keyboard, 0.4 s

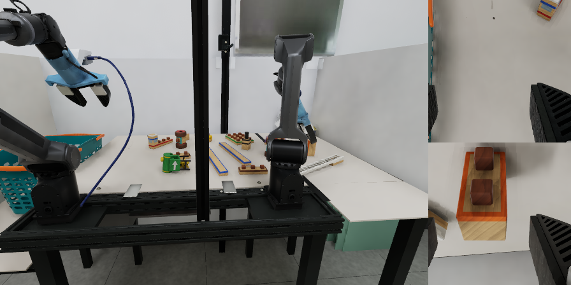R 393 245 821, 49 87 -7, 11 2 99, 60. L -387 83 681, 1 75 66, 100 -1 -1, 59. Camera 318, 0 31 95, 100 0 0

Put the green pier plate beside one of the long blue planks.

R> f4 x1
